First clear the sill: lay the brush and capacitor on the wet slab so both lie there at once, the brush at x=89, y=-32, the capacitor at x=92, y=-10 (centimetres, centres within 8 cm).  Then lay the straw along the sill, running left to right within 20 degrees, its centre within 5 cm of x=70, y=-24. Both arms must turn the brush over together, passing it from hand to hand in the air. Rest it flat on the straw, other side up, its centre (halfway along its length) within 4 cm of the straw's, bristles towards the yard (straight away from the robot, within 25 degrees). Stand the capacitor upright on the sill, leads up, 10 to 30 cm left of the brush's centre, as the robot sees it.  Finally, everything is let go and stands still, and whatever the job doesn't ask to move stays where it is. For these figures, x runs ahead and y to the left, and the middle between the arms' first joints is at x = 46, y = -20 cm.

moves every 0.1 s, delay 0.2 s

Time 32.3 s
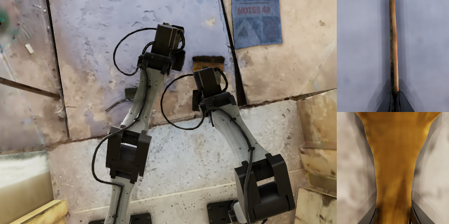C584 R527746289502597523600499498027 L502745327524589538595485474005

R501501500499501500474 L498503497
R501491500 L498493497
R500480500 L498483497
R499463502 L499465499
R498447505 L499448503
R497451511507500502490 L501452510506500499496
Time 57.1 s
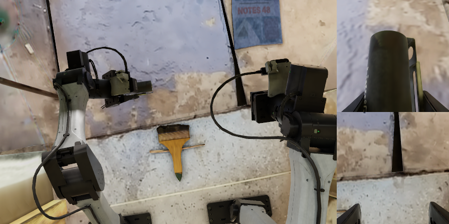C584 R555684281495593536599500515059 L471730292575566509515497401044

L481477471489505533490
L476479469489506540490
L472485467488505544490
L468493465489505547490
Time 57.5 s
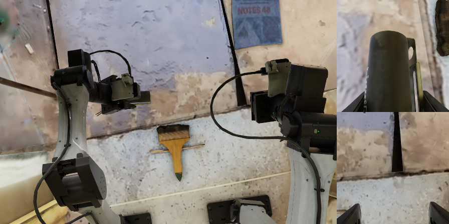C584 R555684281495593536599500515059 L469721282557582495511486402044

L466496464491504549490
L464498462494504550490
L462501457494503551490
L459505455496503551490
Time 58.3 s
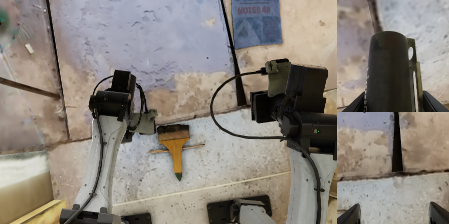C584 R555684281495593536599500515059 L458716256472595485510488401045

L458527460507504535490
L466533473504502524490
L475534482500501517490
L482521492499501513490
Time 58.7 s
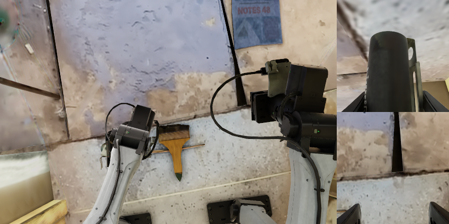C584 R555684281495593536599500515059 L450726243444583494508499400045

L485512492497501511490
L487507493496501510490
L488507493496501509490
L488507493495501509490
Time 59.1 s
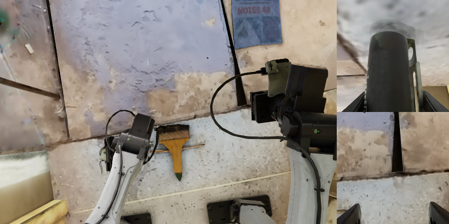C584 R555684281495593536599500515059 L449729243442581497508502400045

L488507493495502509490
L490506495496501508490
L493502498498501506490
L496500500500501504539
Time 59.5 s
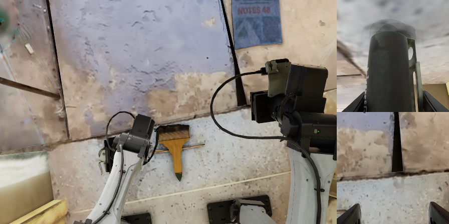C584 R555684281495593536599500515059 L447731241438578494508499400045

L498500500500501502539
L499500500500500500530
hold
L501502499
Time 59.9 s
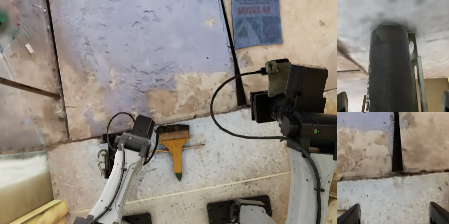C584 R555684281495593536599500515059 L445730241434575495507500400081

L501502499
L501501499
L509491499
L518482500
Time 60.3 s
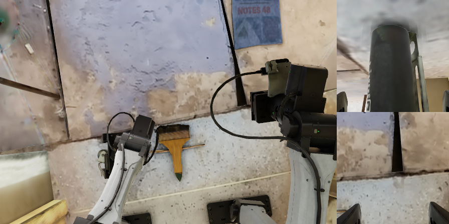C584 R555684281495593536599500515059 L445731242434575495507500400081

L530469505
L539460513505499497500
L539460512506497497500
L538464511506496496500
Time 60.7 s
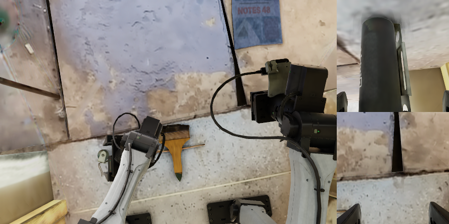C584 R555684281495593536599500515059 L452722240433574493504495400081

L526479508506496496500
L516491506505496496500
L508497502502497497500
L506497503502498498500
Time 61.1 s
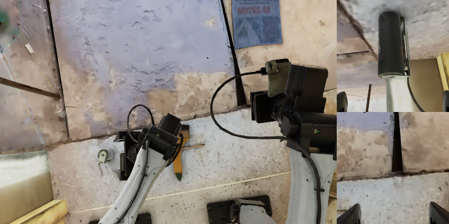C584 R555684281495593536599500515059 L459714242434575495505498400081

L506496503
L506496504
L505497503
L503499502
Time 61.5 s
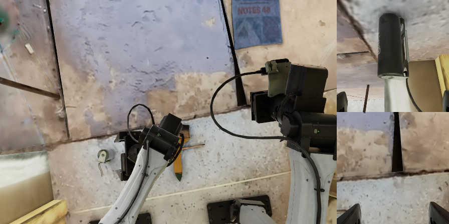C584 R555684281495593536599500515059 L460713242435575495507500400081

hold
hold
hold
hold
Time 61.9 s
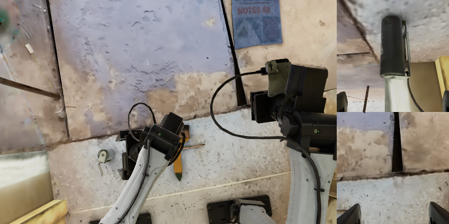C584 R555684281495593536599500515059 L461713243435576495507500400081

hold
hold
hold
hold
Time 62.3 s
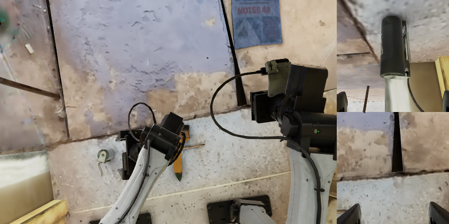C584 R555684281495593536599500515059 L461713243435576495507500400081

hold
hold
hold
hold
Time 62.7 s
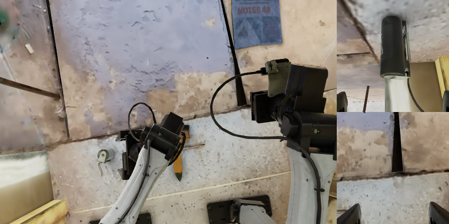C584 R555684281495593536599500515059 L461713243435576495507500400081

hold
hold
hold
hold
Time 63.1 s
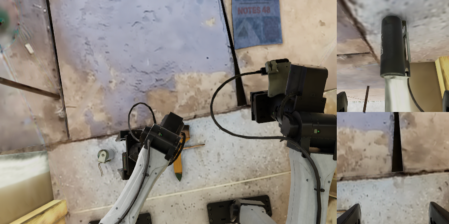C584 R555684281495593536599500515059 L461713243435576495507500400081

done
